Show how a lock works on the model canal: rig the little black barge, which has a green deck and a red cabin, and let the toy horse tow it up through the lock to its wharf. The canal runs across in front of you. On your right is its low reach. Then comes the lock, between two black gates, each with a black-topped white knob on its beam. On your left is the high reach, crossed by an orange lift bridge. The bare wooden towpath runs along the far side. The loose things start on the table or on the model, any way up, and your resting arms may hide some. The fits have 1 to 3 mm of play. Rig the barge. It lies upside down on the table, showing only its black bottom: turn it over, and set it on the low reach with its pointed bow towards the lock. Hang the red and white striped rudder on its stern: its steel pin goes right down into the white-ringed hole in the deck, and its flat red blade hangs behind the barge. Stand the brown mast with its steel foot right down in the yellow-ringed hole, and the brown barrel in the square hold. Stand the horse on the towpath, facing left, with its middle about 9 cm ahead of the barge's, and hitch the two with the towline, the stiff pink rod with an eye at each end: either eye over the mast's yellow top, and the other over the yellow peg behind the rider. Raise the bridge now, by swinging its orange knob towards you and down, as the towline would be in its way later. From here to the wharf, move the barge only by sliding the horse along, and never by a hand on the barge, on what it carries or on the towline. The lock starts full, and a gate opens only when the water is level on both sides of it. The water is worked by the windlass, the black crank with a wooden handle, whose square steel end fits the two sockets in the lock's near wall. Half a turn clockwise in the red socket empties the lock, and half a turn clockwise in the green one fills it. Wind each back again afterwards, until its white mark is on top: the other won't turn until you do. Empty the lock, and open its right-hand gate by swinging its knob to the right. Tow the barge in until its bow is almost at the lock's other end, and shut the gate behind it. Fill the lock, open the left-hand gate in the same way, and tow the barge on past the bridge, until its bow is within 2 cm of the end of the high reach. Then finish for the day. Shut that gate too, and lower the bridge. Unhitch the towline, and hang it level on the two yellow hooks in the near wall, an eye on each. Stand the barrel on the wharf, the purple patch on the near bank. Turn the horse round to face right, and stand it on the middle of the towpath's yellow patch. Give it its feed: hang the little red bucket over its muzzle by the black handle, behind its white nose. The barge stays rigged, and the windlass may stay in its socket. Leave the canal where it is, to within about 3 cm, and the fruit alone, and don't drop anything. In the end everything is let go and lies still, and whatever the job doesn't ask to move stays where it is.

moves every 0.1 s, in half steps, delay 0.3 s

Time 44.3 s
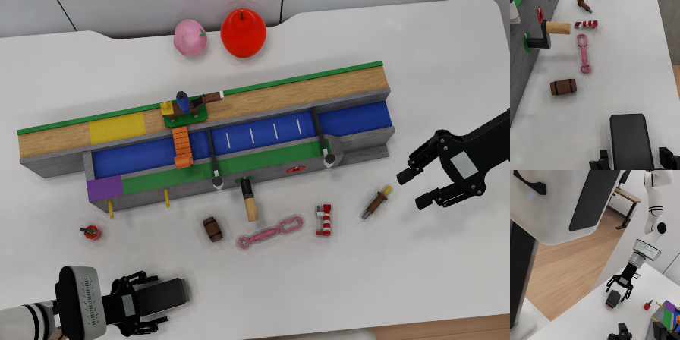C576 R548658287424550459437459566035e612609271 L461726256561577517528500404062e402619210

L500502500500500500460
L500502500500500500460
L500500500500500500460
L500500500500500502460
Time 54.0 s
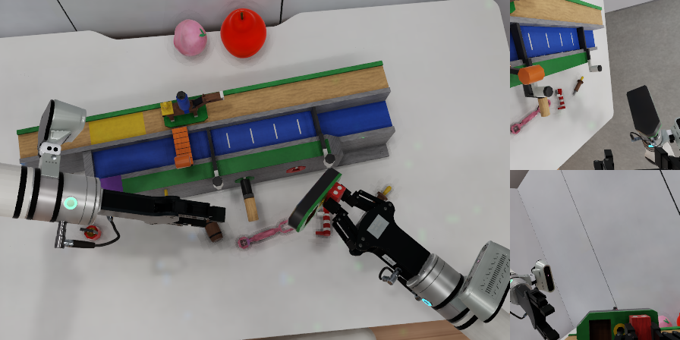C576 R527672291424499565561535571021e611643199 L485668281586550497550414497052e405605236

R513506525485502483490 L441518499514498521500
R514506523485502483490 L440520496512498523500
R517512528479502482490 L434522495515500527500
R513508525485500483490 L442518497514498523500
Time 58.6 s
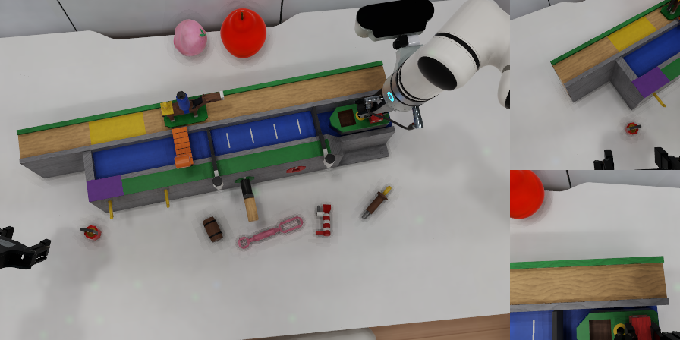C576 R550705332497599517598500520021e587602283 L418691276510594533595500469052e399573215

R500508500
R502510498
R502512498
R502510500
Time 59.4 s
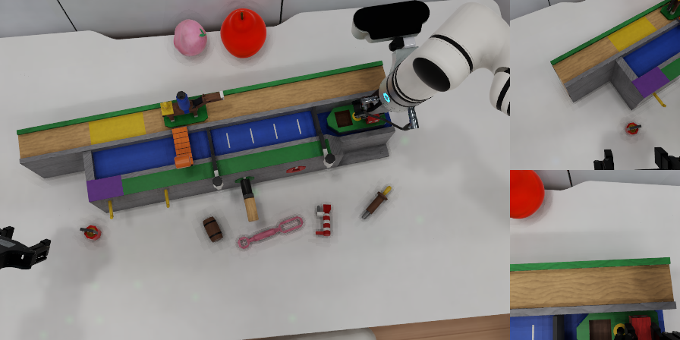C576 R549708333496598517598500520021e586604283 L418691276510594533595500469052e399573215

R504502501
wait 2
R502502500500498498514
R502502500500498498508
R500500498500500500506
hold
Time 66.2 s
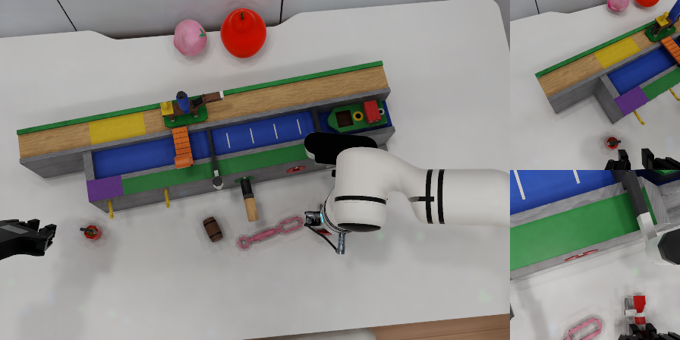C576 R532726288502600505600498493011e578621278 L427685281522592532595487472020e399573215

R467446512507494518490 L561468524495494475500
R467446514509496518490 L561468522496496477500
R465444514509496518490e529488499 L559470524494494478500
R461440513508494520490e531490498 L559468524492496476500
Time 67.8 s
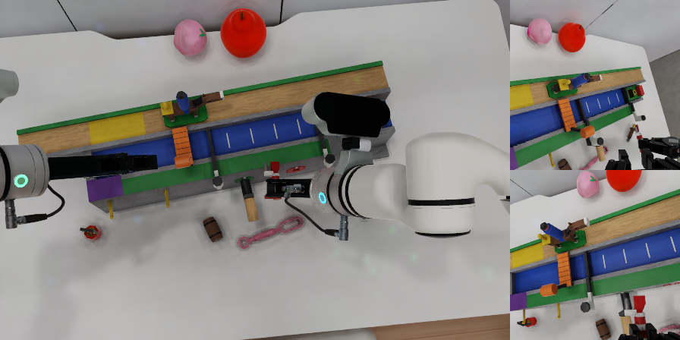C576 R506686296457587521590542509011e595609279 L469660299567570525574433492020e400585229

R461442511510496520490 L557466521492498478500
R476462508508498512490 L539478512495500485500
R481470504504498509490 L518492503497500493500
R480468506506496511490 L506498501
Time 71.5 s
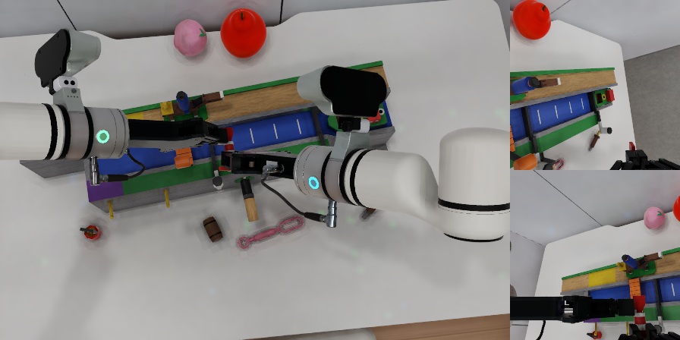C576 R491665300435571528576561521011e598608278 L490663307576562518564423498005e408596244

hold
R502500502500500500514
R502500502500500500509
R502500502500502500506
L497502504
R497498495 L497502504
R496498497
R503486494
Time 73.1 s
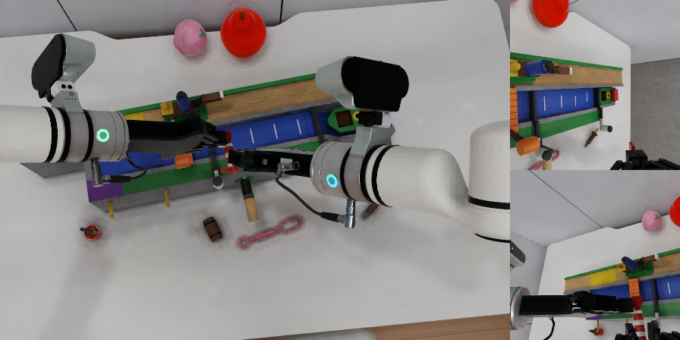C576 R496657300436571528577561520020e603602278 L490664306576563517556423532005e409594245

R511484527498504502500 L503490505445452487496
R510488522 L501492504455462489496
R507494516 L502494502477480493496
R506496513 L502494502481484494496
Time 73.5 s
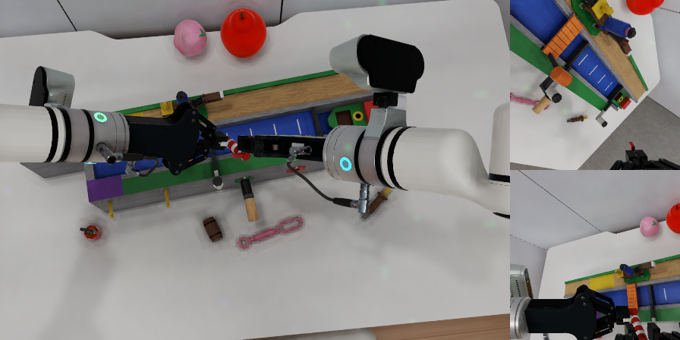C576 R499654303436571528577561519020e605598277 L490664306576563517522450584005e410589246

R506494513 L502496500469476492496e498504498
R507492516 L502496500465472493496e498506498
R509492516498504500500 L501502496465472493496
R508494514 L501502496473480495496
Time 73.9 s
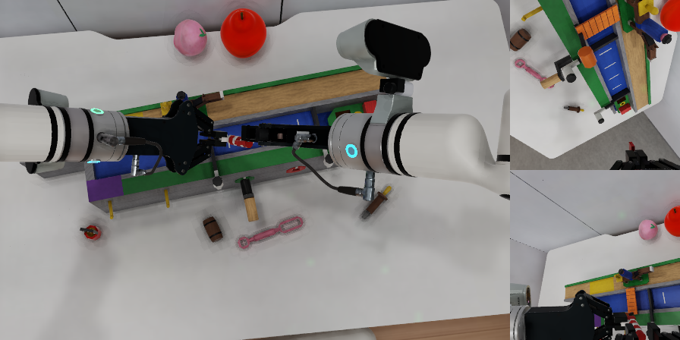C576 R500653305436571528576562519020e606597276 L490663306576562518506466594005e410588247

R504496511 L502498500455462489496
R501498504 L504496501430442482496
L502494500424438481496
L503492505426438482496e502498502
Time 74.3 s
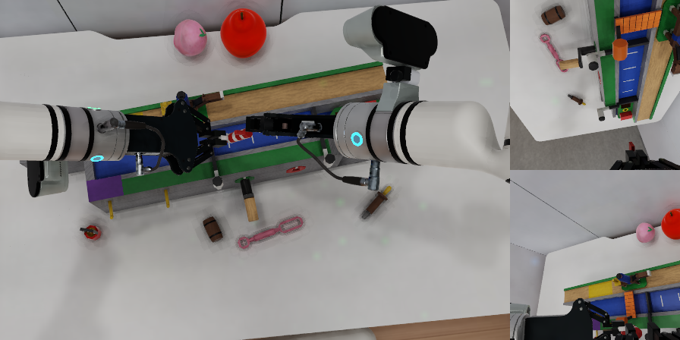C576 R501652308436572528577562517020e607596276 L490664306576563517478499598005e411587247

L504492503459466490496e496506497
L499502496492494498496
hold
hold
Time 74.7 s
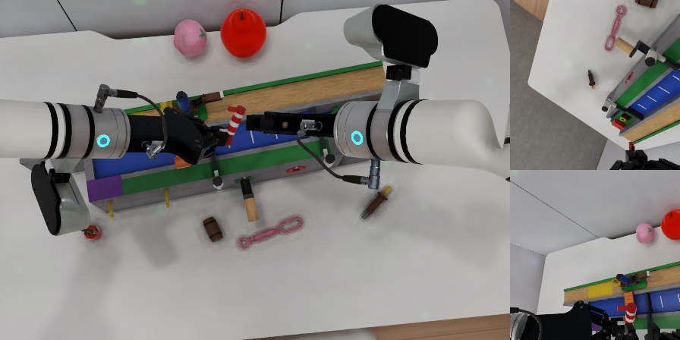C576 R501652308436572528577562517020e607596276 L491663307576562518447545572005e412585248

hold
hold
R487514506502500502500
R478526508501502504500
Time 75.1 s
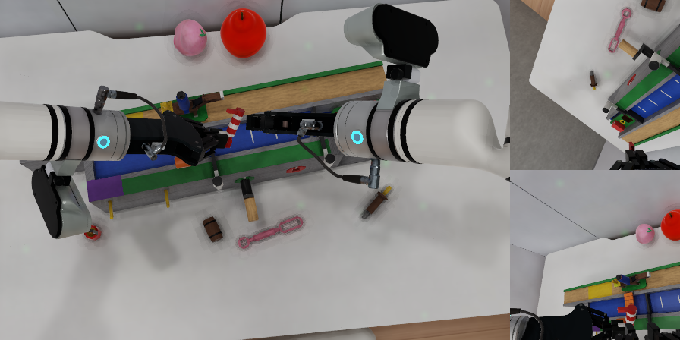C576 R501652308436572528577562517020e606597276 L490663306576562518446545571005e411586247

R481530502
R484524501
R485520505
R485518503
R487516502
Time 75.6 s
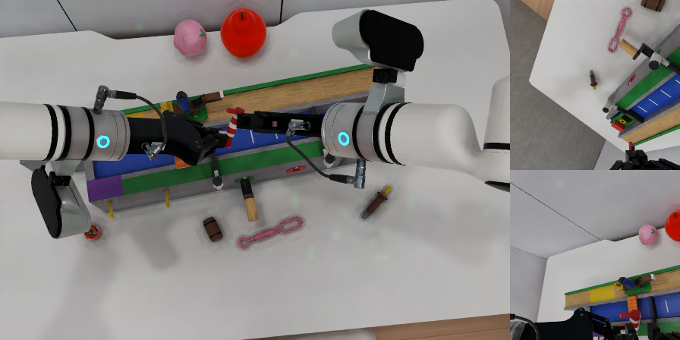C576 R497656310435570530576563517020e604600277 L491663306576562518447545571005e411586247

R492512500
R492510500
R491512502
R489514502
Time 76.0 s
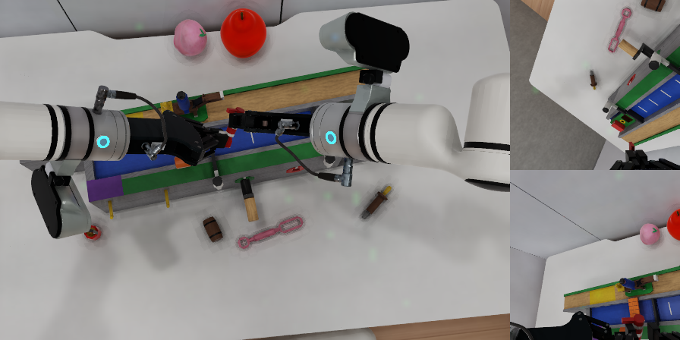C576 R495658310435570529576563516020e602602278 L490663306576562518447545571005e411586247

R492512500
R496506499500500502481
R498502500500500502481
R500504498500500500490
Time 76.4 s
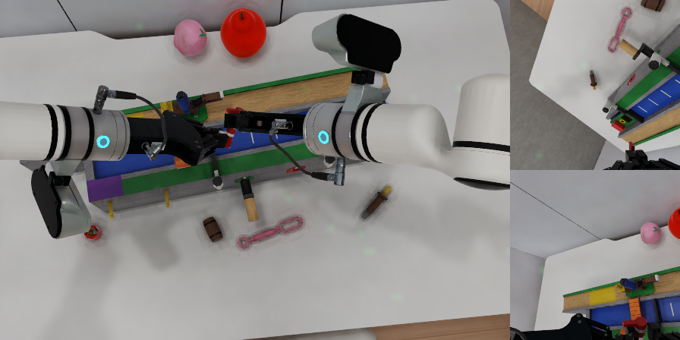C576 R493660311435570529576563516020e600604278 L490663306576562518446545571005e411586247

R500504498500500500490
R500504498498500500490
R500504498
hold
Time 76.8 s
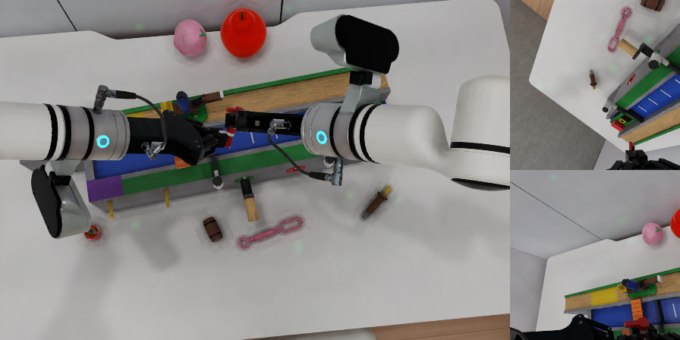C576 R493660311434570530575564516011e600604278 L490663306576562518446545571005e411586247

hold
hold
R509494496 L502500502500500500514
R518486493 L502500502500500500510
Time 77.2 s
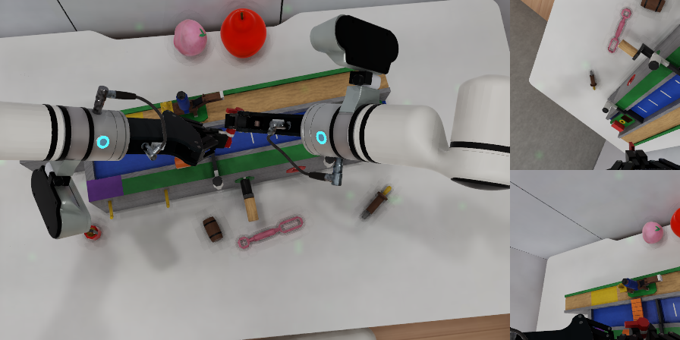C576 R493660311434570529575564516011e601604278 L490663306576562518446545571005e411586247

R529486497504500499490 L489492502500500500506
R534490503509502498490 L476486497
R550506514516504493490 L465484499e482506478
R559516520520504490490 L470482496e482508476
R540514512511504494490 L478498490
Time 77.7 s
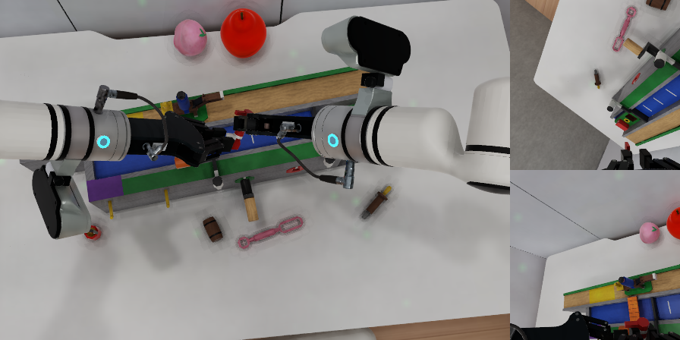C576 R498659310436570531576562517011e604603277 L489661306577562517447546571015e411586247

R540516512513504494490 L483496495
R551518522520504492490 L485488495
R561528520519506487490 L483488495
R561526524519506487490 L488494498523520507500
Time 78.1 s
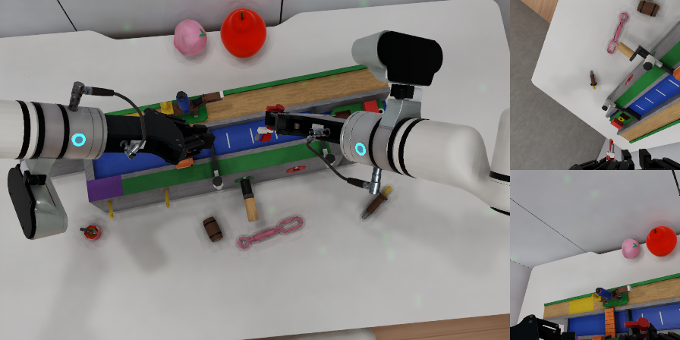C576 R508662315441569542580556522011e610604273 L485659305576562517447545571014e408586244

R561526522521506488490 L496498499547538511500
R563526522521506488490 L498504498553542512500e492526490
R535518509509504494490 L499506494527524507500e493522493
R535520511510504492490 L500510492527526507500
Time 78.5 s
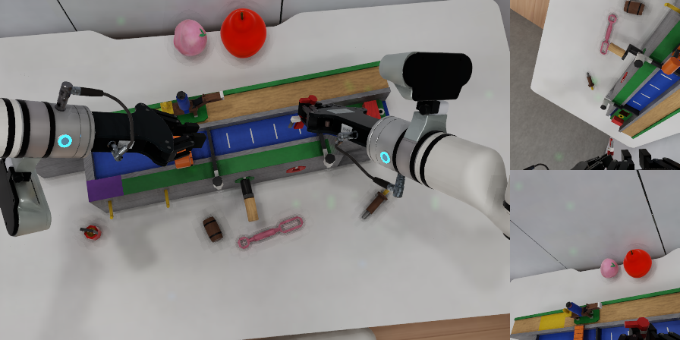C576 R519667320449568553586545525011e614608269 L483656305576562518454534582014e407585242

R545522521516504489490 L501504494547540511500
R559534520517506487490 L499506496551542512500
R535520511510504492490 L499506494527524507500
R535526511510504492490 L501506496527526507500
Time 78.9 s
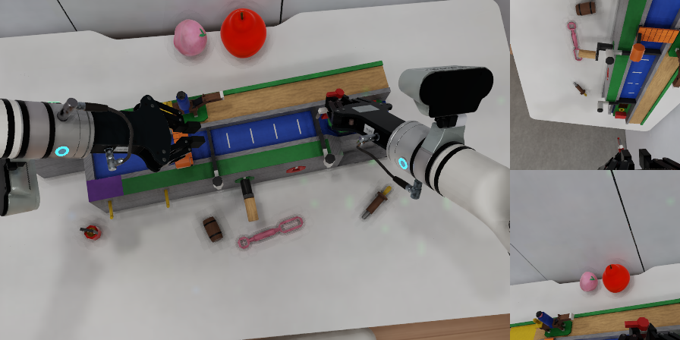C576 R530672324457564563590534527011e618614263 L483656305576562518479497598014e406589241

R543530521516504489490 L503502496547540511500
R557548519515508487490 L501504496551542512500
R533530510508504491490 L499506494529526508500
R529536508508504491490 L501506496529526508500
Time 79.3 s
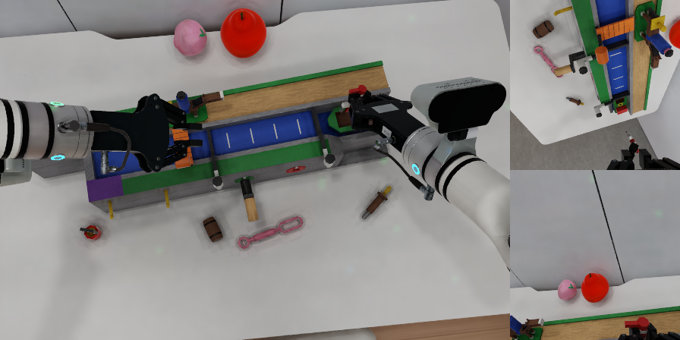C576 R538676328463561570593525527011e620619258 L483656305576562518501472596014e406592240

R535542517514506489490 L503502496545538511500
R542558512511508488490 L501504496545540511500
R525538509507504493490e493524482 L501506494529526508500
R519532508505504495490 L501504496524520505500
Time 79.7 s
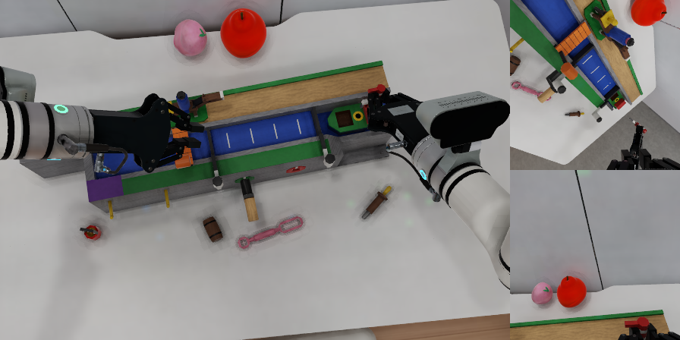C576 R548685331472556578596513525011e620626252 L483656305576562518530441575014e405595239

R518530510507502493490 L501502496527522505500
R517530505505502495490 L500504498523520507500
R514526503503502494490 L501504496517516505500
R509518504503502496490 L501502496514514503500
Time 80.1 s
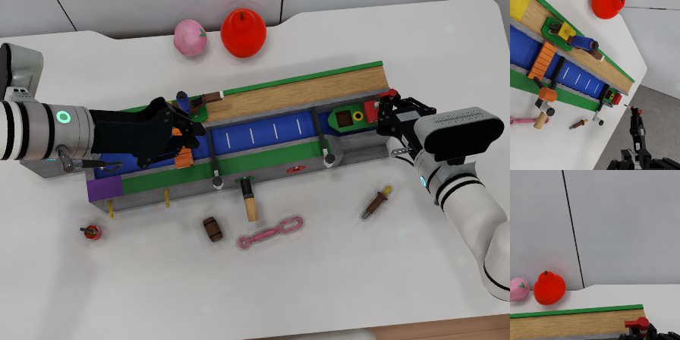C576 R553692334478553582597506523011e619632247 L483656305576562518546428553014e405597239

R507516503502502498490 L501502496512512502500
R507514503502502498490 L500504498510510502500
R507514503502502498490 L500502498510508502500
R507512503502502498490 L500504498510508502500
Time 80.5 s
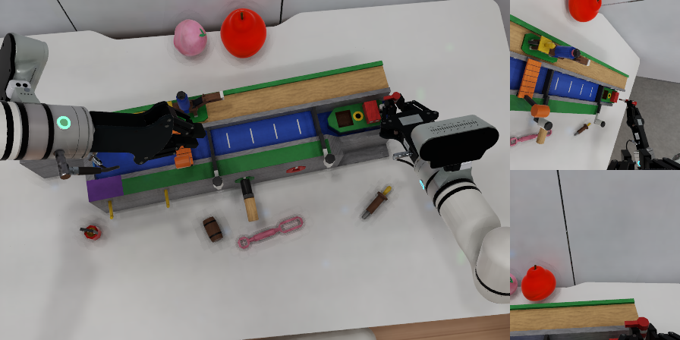C576 R555696334481551584598502521011e617635245 L483657305576562518553424539014e405598239

R507512503503500496490 L500502498509510504500
R504508501 L500502498506506503500
hold
hold
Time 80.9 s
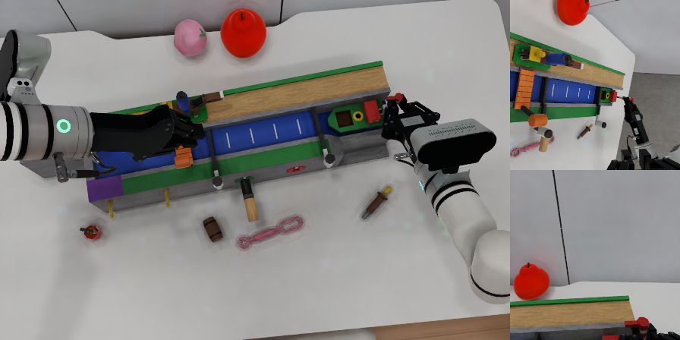C576 R557699335483550585598500520011e616637244 L483657305576563518557423529014e405599239

hold
hold
hold
hold
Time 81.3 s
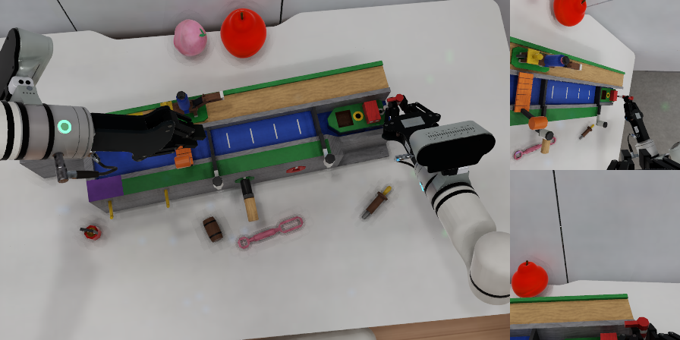C576 R557700335483550585598499520011e616638243 L483657305576563517557423528014e405599239

R498502502499504504490
R497506504497506506490
R497506504
R499502504
R500502502
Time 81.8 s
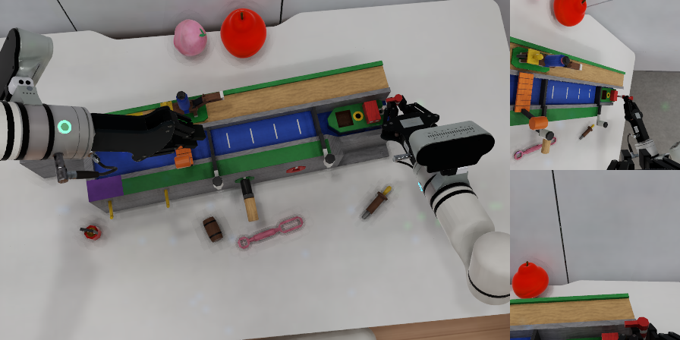C576 R557700335483551584598502519011e616638243 L483657305576563517557423528014e405599239

R500502502
R500506502
R500510500
R500512500
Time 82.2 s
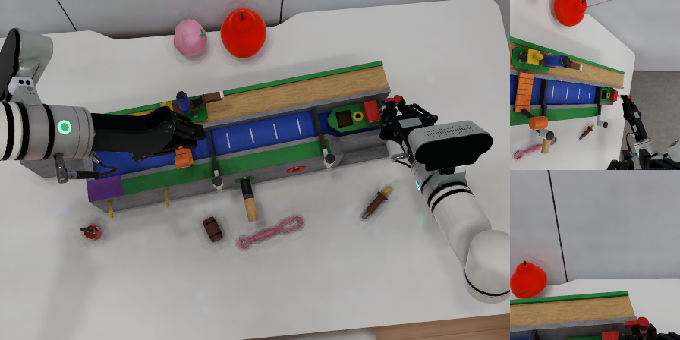C576 R557701335484551584598502518012e615639243 L483657305576563517557423528014e405599239

R500514500
R500508500
hold
hold
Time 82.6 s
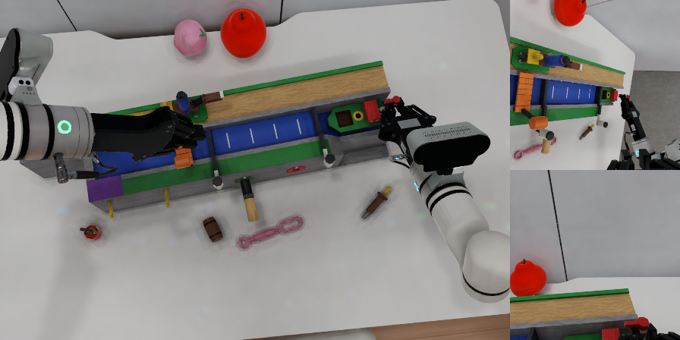C576 R557703336483551585598502518012e614639243 L483657305576563517557423528014e405599239

hold
R500500500500500500514
R500500500500500500509
R500500500500500500506
R500500500
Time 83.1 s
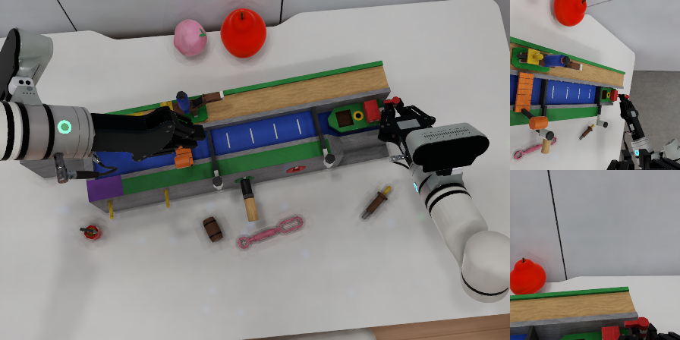C576 R557704336484551585598502518013e614640243 L483657305576563517557423528014e405599239

hold
R500500500
R503494486 L502528488500496512518
R505486474 L503558476499494524518
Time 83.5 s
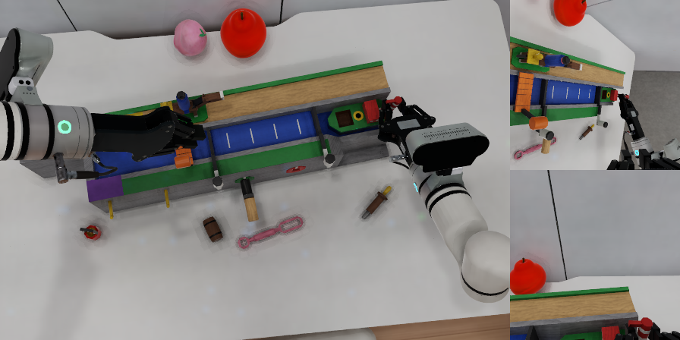C576 R557704336484551585598502518020e614640242 L483657305576563517557423528014e405599239

R505486476 L498550479502496523512
R503484476 L497546485501496525500
R501482472496498499500 L499558482501494529500
R501484476 L503544484504498523500
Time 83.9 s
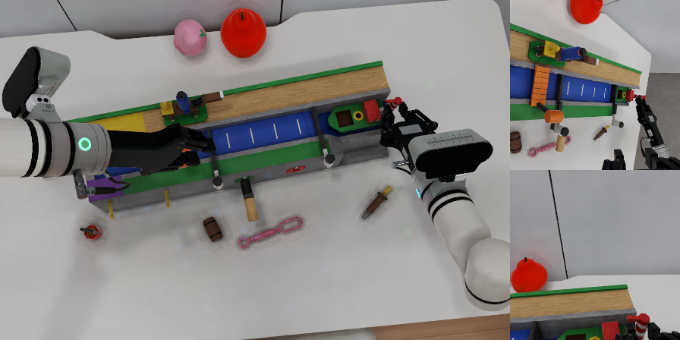C576 R558702332484551584598502518020e616639241 L484666301567571519565430530031e405596238

R498480479492496498500 L502542488506498523500
R495482475484494499500 L501554484504496529500
R491476482488492500500 L507540485504502523500
R489472484486490499500 L510538490506502523500
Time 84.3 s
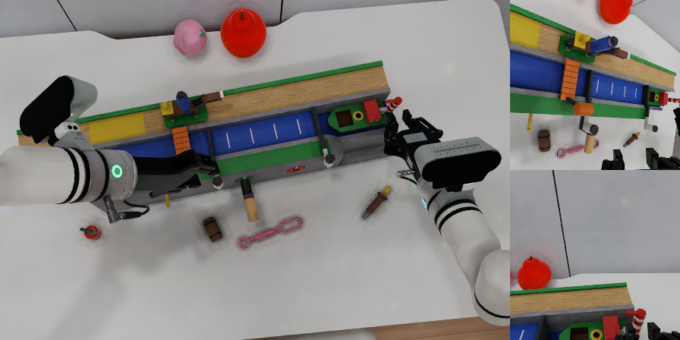C576 R558699327483554583598502519020e618637240 L483676297554582520574442535032e406592240

R486472479478488498500 L508556481503496529500
R486468489484490499500 L514542482504504523500
R486466489484490499512 L515544485504504523500
R483470480476488499512 L505560476501498529500
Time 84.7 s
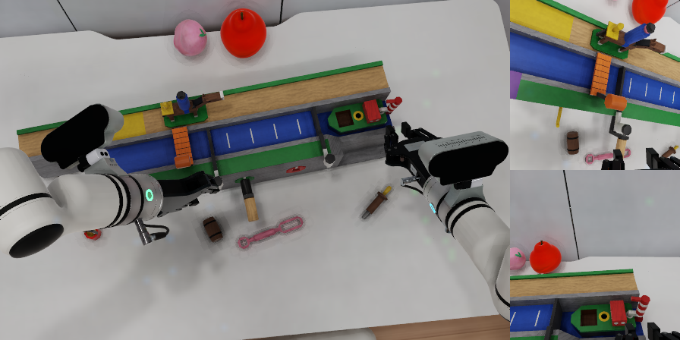C576 R556697321479565573597505524020e622628246 L482688292536591522582458539032e412588248

R485466491482488499508 L513548476500502522500
R487464491484488499500 L513550476500500522500
R485468481478486500500 L507562475499496528500e573572533
R485468491484488499500 L513552476500500522500e563570520
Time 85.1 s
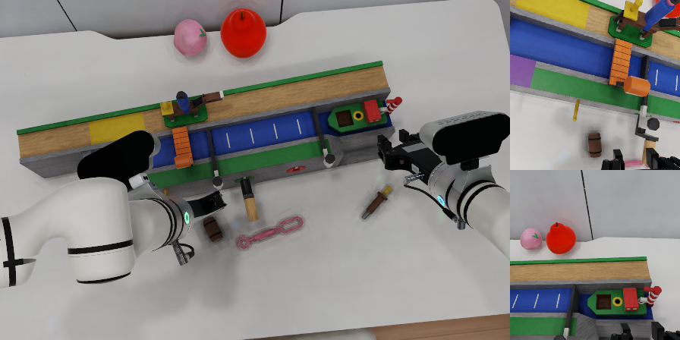C576 R552691317473577558595510530031e624611257 L484699288517596524588474540032e423596258

R489470494484490499500 L514552472498498522500
R487472481476488499500 L506562471499496528500
R489470494482490501500 L513550474498500522500
R489466496482490501500 L516524483498502510500e530546492
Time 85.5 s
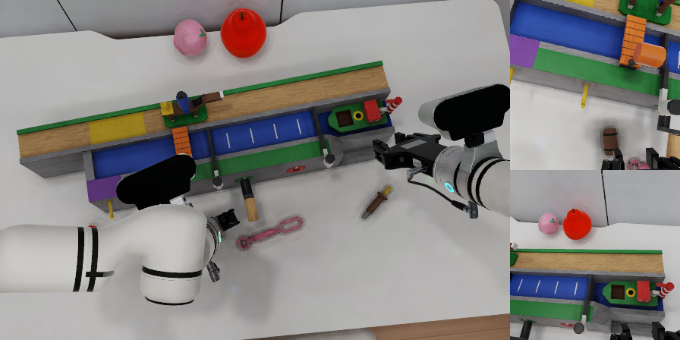C576 R549687311469585542592515537031e622596263 L483711284498597524589491544032e436608263

R484468479472486499500 L505506497e501534486
R479460482471486501500e472464519 L495504495
R479460482469488502500 L496502497
R479462480467486502500
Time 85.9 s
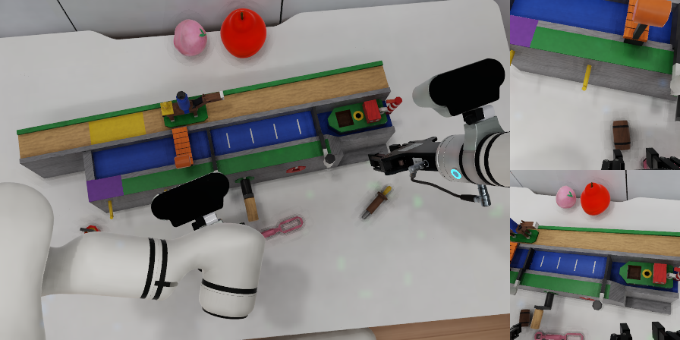C576 R546683306466591524588522542031e619585266 L485717281489597523590500543032e446615264

R476464475467486502500 Le494514491
R476468475469486502500 Le492518490
R479472480475488501500 L496502497
R483478484480492500500
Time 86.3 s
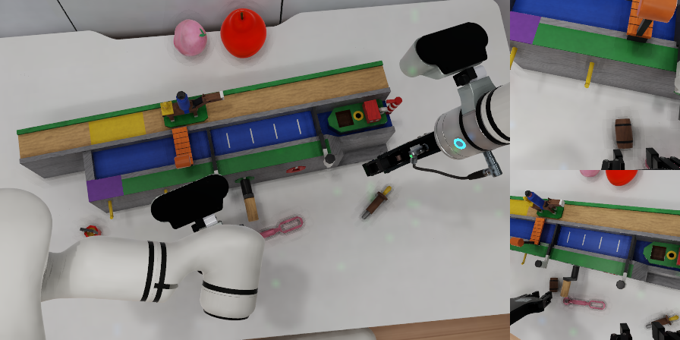C576 R542675300464593498583533545031e613582270 L485717280489597523590500544032e445617263

R488486489489494502500
R489488492491494502500
R492488490490494500500
R489488492490496500500 Le494516491
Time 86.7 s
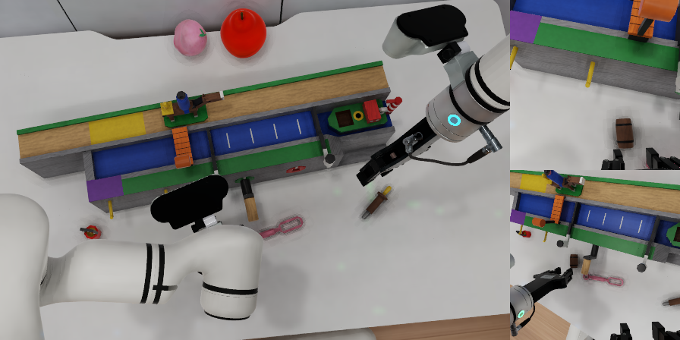C576 R539670296464591479579542545031e605585276 L485717280488597523590500544032e445619262

R490488490489494502500 Le494516491
R492488490489494502500 L499502496
R490488490489496502500
R491490492492496500500
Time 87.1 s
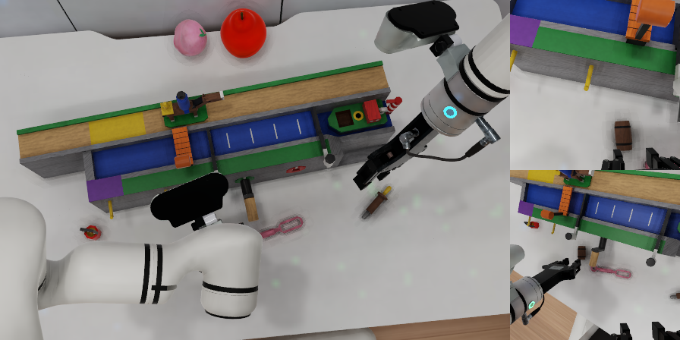C576 R538668294465589471577545545031e602586278 L484717280488597523590500544032e444620261

R494494497
R496498501
hold
hold
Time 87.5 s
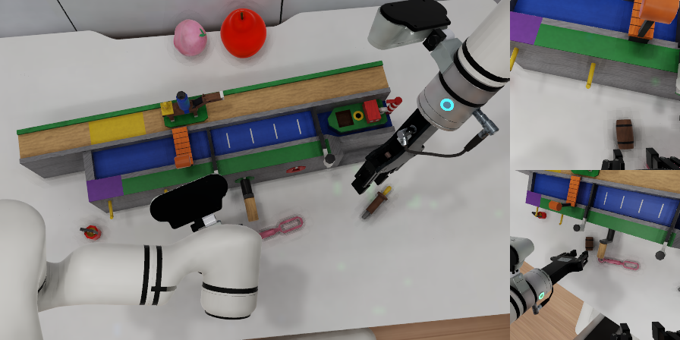C576 R537667292465587465576548544031e598587280 L484717280488597523590500544032e444621261

hold
L499520504
L497536507
L497532506
L499526504
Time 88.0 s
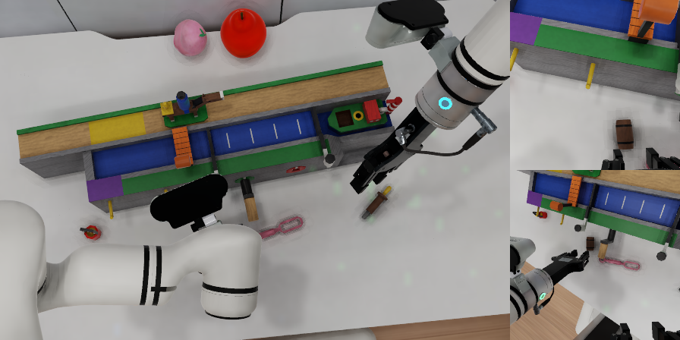C576 R536667292465587465575548545031e598587280 L484718281488597523590500544032e444622260

L499524504
L497522504e497522485
L499518504e495522483
L498514498
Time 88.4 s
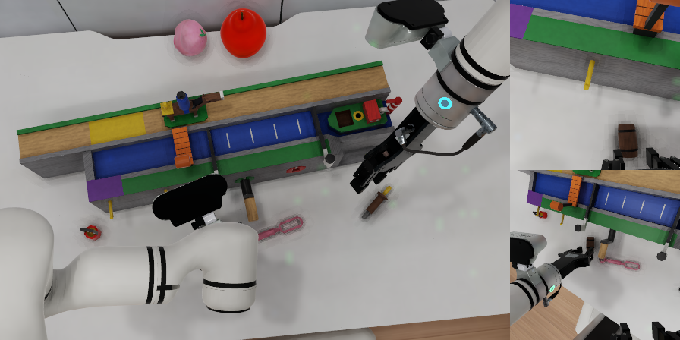C576 R536667292465587465575548545031e598588280 L484724282488597523590501544032e444625259

L498512500
L497512504
L497514504
L500512502
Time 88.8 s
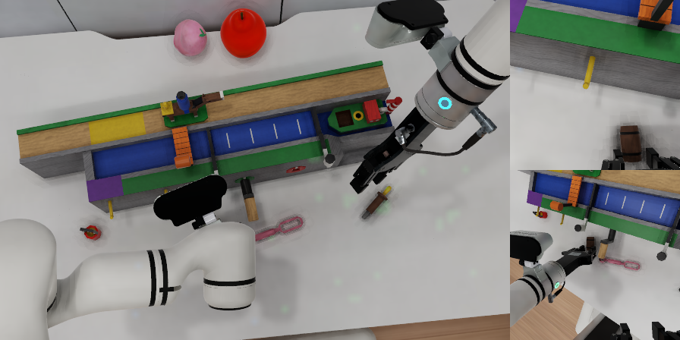C576 R536667292465587465575548544031e598588280 L484727283488597523590500544032e444628257

L500506500500500500468e498512491
L500502500500500500468e496510491
L498502498500498500479
L498502500500500500479
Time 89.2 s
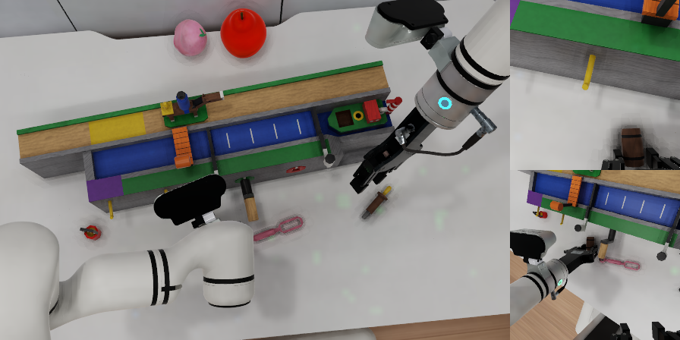C576 R536667292465587465575548545031e598588280 L483729283488597523590500544022e445629256

L498502500500500500479
hold
hold
hold
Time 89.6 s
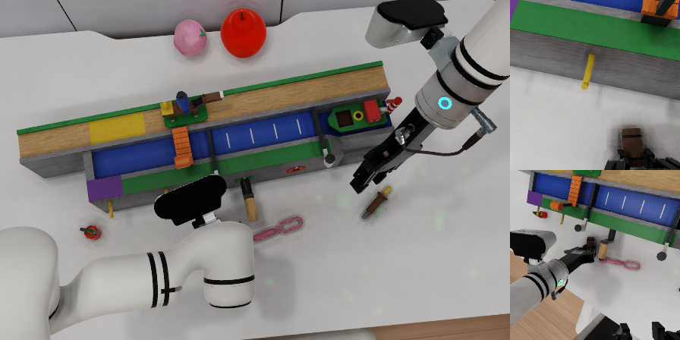C576 R536667292465587465575548545031e597588280 L483729283488597523590500544022e444629256

hold
R470500496 L500490500
R440500493 L500480500
R434500491 L500476502
R436500492 L499476504504502499490
R432500493 L503474505507506495490
R436500494 L501478504507506495490
R468502496 L504474503513510494490
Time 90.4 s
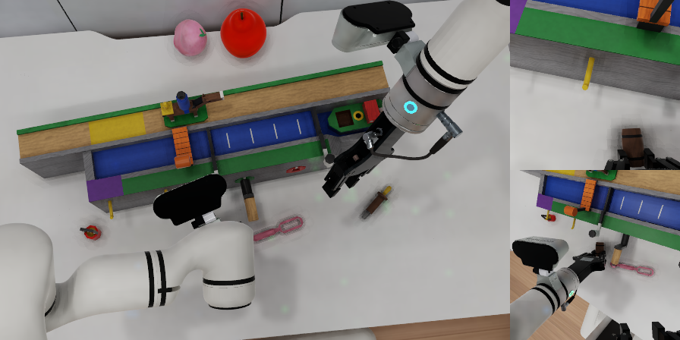C576 R525666291465587465576548544031e590588282 L484725283489597524590499543022e443628256

R492502500e498510502 L511468504520514492490
L517466505524518490490
L517466507527520489490e460520464
L519464508527520489490e458526455
